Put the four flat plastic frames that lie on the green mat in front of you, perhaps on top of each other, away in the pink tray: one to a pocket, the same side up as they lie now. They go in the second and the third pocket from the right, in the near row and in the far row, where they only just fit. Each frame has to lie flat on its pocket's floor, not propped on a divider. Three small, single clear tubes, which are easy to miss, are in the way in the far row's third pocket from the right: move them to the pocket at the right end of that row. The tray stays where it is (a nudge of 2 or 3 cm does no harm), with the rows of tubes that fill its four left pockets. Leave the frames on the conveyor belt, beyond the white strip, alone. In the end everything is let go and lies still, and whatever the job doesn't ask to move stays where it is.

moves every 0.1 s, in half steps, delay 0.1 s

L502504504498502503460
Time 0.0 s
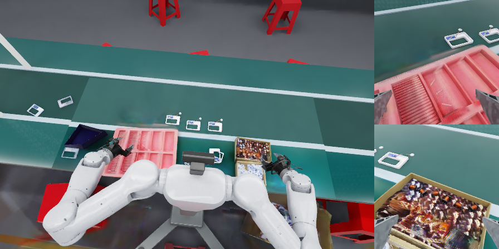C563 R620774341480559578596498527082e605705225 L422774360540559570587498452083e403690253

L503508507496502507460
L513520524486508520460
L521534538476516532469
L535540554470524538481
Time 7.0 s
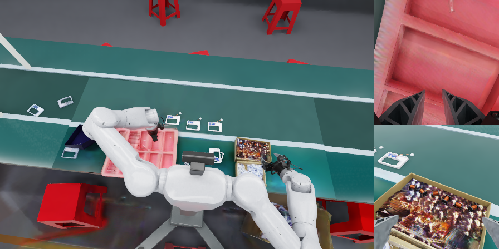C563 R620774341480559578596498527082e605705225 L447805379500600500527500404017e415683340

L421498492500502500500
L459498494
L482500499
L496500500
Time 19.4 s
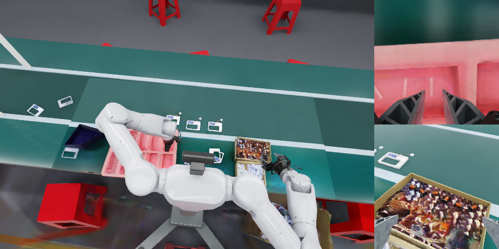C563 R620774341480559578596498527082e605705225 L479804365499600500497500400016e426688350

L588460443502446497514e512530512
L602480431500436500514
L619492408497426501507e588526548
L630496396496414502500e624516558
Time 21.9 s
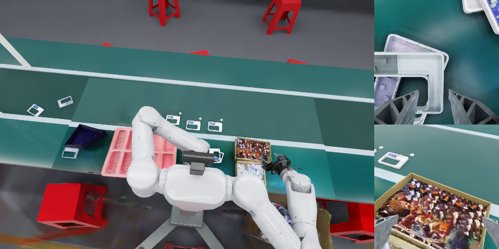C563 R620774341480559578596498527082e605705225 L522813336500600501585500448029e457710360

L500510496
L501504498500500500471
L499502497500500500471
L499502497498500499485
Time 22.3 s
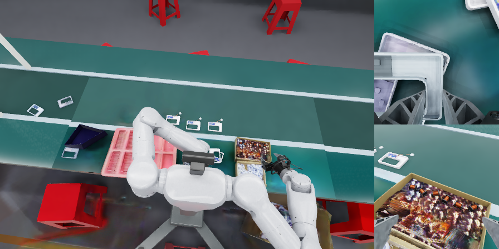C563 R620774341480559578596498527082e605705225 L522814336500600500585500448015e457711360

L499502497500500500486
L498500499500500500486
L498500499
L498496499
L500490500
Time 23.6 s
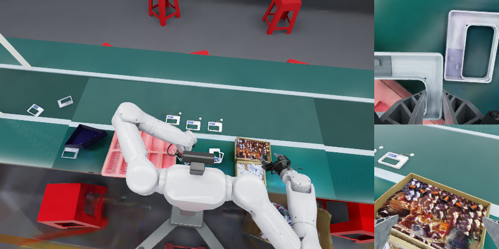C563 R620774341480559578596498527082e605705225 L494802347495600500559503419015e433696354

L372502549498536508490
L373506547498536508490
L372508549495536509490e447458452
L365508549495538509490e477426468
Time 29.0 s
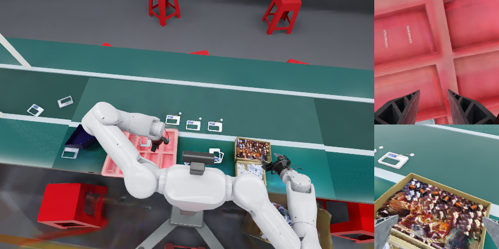C563 R620774341480559578596498527082e605705225 L468801361499600499467499406027e425675345

L633500461500538500500e580526557
L637502459499538497500
L637502459499538497500
L637500463501536498500
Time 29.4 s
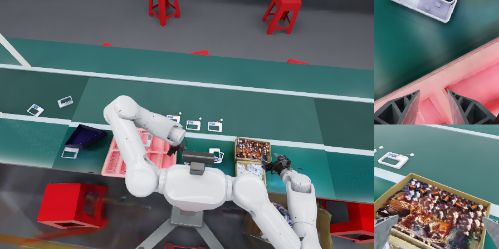C563 R620774341480559578596498527082e605705225 L494801354499600499444499417027e443679355

L637500463501536498500
L627500464501534498500
L616500467501532498500
L577500477501522498500
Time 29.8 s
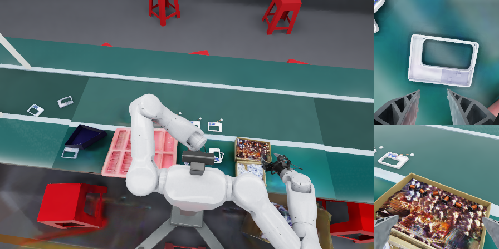C563 R620774341480559578596498527082e605705225 L519801347500600500426500433027e463682360

L548500487501512498500
L520502494
L509500496
hold
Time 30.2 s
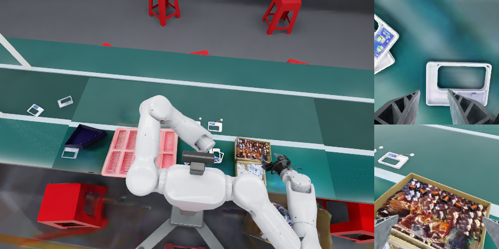C563 R620774341480559578596498527082e605705225 L525801345500600500423500436027e471683360

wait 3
L502504501
L502508504
L500524507500502500500
L498538508
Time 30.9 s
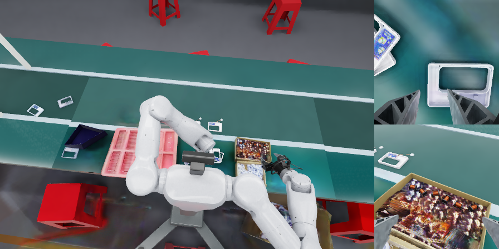C563 R620774341480559578596498527082e605705225 L526803346501600500422501437027e472685360

L495552504
L497558501
L498550496
L499540497
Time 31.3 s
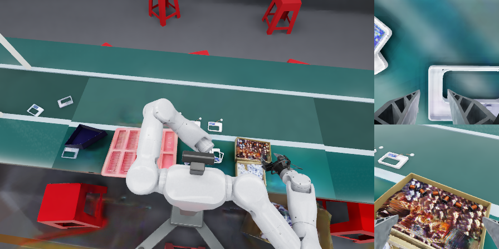C563 R620774341480559578596498527082e605705225 L525813347500600500422501437027e474691361

L498524499
L498512499
L500504500500502500473
L499502502500502500473
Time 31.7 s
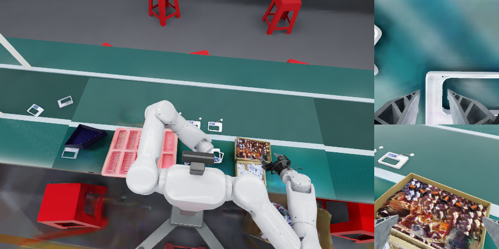C563 R620774341480559578596498527082e605705225 L525816346500600500422500438015e475694361

L499500502500500500486
L499500502500500500486
L499500502500500500486
hold
L499494502
L499490502
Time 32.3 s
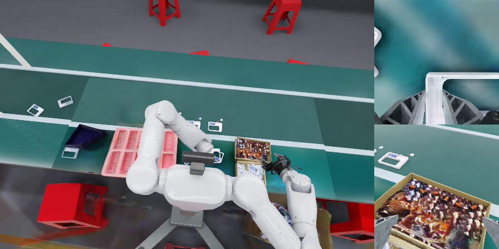C563 R620774341480559578596498527082e605705225 L525816347500600500422501438015e474693361

L491468499499498502490
L488446497
L456438504502488501490
L421440504502478504490
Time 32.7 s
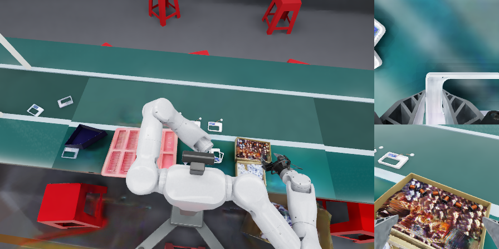C563 R620774341480559578596498527082e605705225 L521807347499600500424499435015e468687360

L390460504501470505490
L373480505501466505490
L362496503502464508490
L362502503502464508490
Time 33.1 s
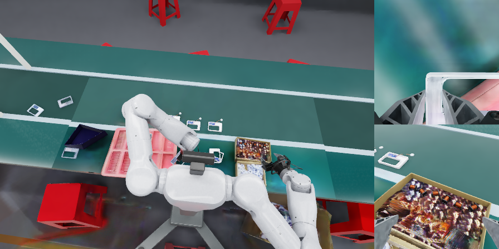C563 R620774341480559578596498527082e605705225 L496802348494600501441498419015e448681357

L363508502503464507490
L363510502503462507490e410480455
L363512499503462507490e420478451
L362512503505464508490
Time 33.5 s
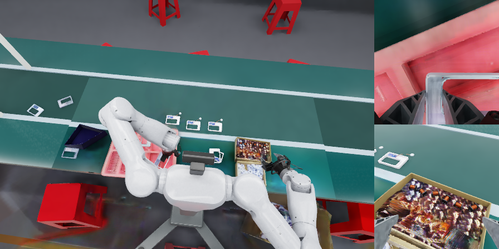C563 R620774341480559578596498527082e605705225 L467804349489599502464498407016e429678349

L369512500505466508490
L375512502506466506490
L406508504504474505490
L435506503503482502490
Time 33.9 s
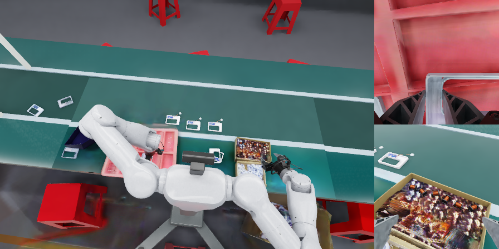C563 R620774341480559578596498527082e605705225 L443807349483599502486499401016e416676339

L470502503502492501490
L489500498
hold
hold
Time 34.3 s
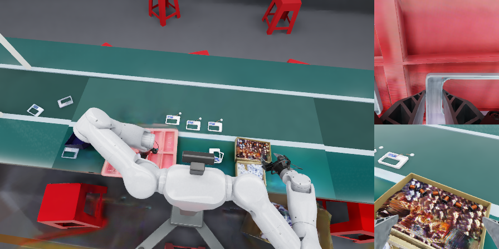C563 R620774341480559578596498527082e605705225 L439807350483599502490500401016e414676337

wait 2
L502502501
L503506502
L503506502502500501490
L502506504
L502508501
L502508501
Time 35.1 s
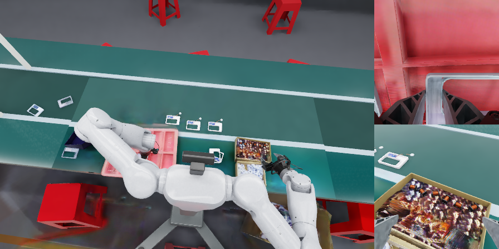C563 R620774341480559578596498527082e605705225 L439808350483598502490500401016e414677338

L501508503e513500513
L501508503e515500514
L500508500
L503508499
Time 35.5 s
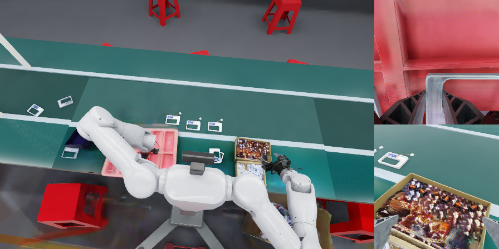C563 R620774341480559578596498527082e605705225 L439810350482598502490500401016e415678339

L503508502
L503508502
L503508502500500496490
L503508502499500490490
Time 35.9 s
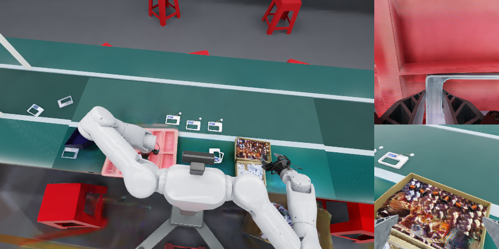C563 R620774341480559578596498527082e605705225 L440811350484599502489501401016e415679339

L500506500498500492490
L496504500501500487490
L495504501503500479490
L493504500501498482490
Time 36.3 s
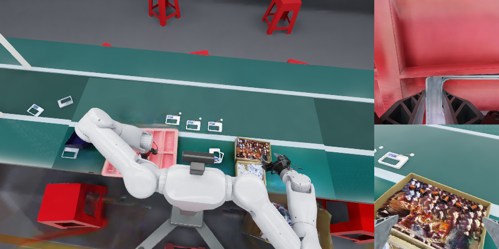C563 R620774341480559578596498527082e605705225 L441812350495600503488502401016e413678337

L493506500499498486490
L496504500498498492490
L496502500
hold
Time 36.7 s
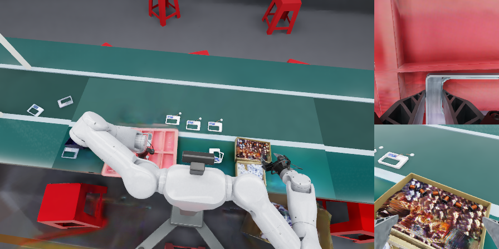C563 R620774341480559578596498527082e605705225 L440813350501600502489502401016e410678333

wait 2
L502500501501500498514
L502500501501500498513
L500494500500500500510
L500488500
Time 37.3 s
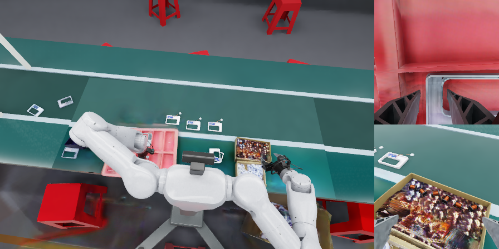C563 R620774341480559578596498527082e605705225 L440813350502600502490503401027e410676332

L503466499
L506448501
L537442508
L567442510
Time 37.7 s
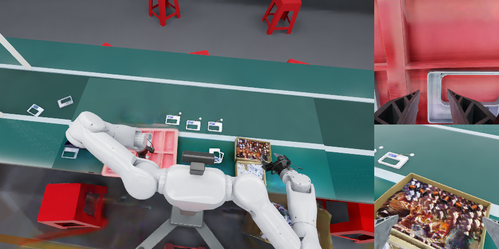C563 R620774341480559578596498527082e605705225 L442804350501600502491502400027e411673332

L605460512
L626480515500500500500
L638496511
L640502512
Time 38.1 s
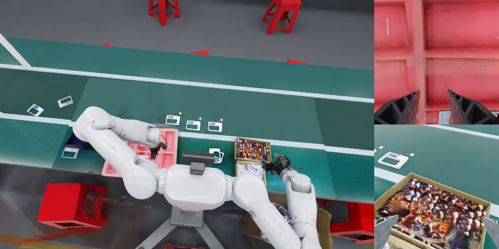C563 R620774341480559578596498527082e605705225 L466799353501600501493502400027e418674339

L638502511
L638502511500502500500
L640502512
L642502513e624516554
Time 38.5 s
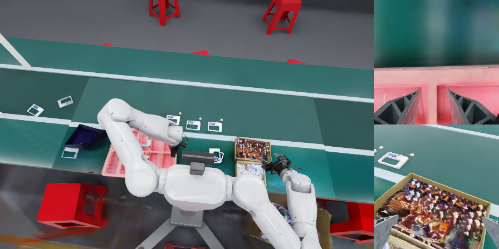C563 R620774341480559578596498527082e605705225 L494799355500600501494501400027e436681353

L640502512501502498500e635504539
L637500517502502501500
L638500515
L639500514501500498500
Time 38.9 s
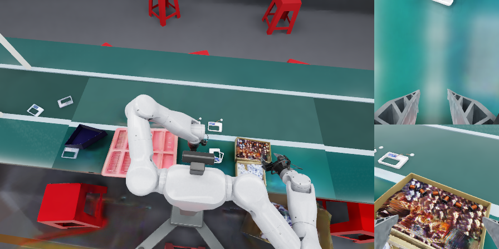C563 R620774341480559578596498527082e605705225 L521799358500600500494500400027e462685360

L638500511e634502487
L635502512500500500500e639498474
L610500519
L589502512
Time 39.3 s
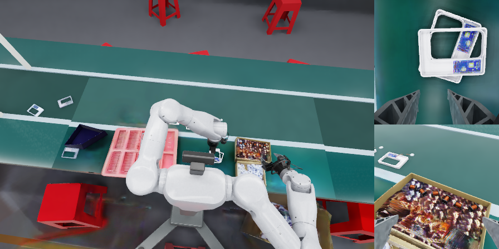C563 R620774341480559578596498527082e605705225 L548799360500600500495500400027e484687357

L552502506e558498477
L525500501e537484481
L502500508
L499500506
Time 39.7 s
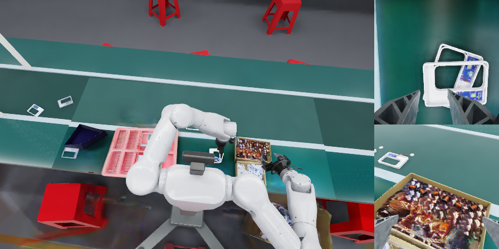C563 R620774341480559578596498527082e605705225 L555799361500600500495500400027e494687354

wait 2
L498504503500498500500
L498506503
L494524506500494500500
L493538508500492500500
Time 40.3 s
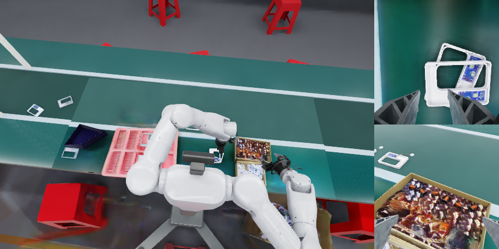C563 R620774341480559578596498527082e605705225 L555801362500600500497500400027e494689354

L493552503e516528496
L497558501e520534494
L497548498
L499538497
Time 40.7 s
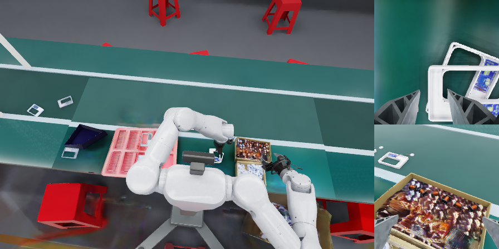C563 R620774341480559578596498527082e605705225 L554811362500600500499500400027e496694354

L501522498
L499512497
L500504500500500500473
L500500500500500500473
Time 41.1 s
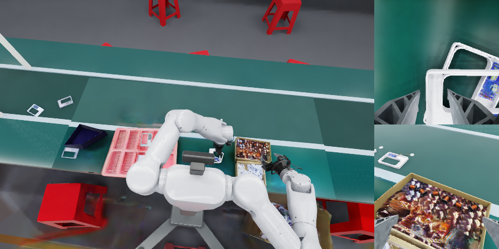C563 R620774341480559578596498527082e605705225 L554814362500600500499500400016e497697353

L501500498500502500485
L501500498500502500486
L500500500500500500486
hold
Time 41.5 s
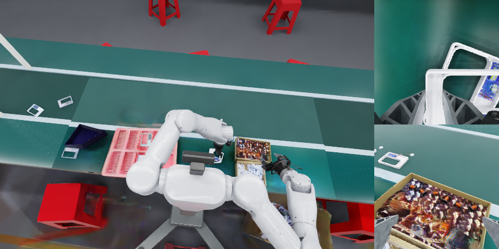C563 R620774341480559578596498527082e605705225 L554814362500600500498500400016e497696353

L500494500
L500488500
L493468500
L487450502
L454446498501500503490
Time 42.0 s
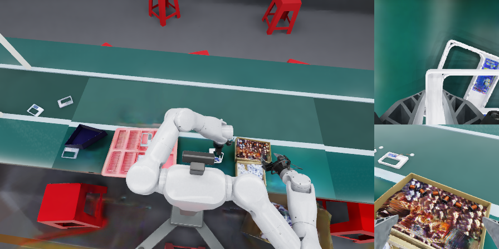C563 R620774341480559578596498527082e605705225 L552808362500600499498499400016e494692354

L424450491501502505490
L389468487501502505490
L374484485501502505490
L363496480499502509490e435446503
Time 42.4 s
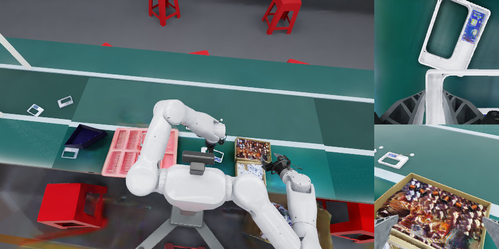C563 R620774341480559578596498527082e605705225 L532802359496600501497500400016e482681357

L364500481500502507490e438450498
L360502484502502508490
L360506481499500509490
L363508480498500508490
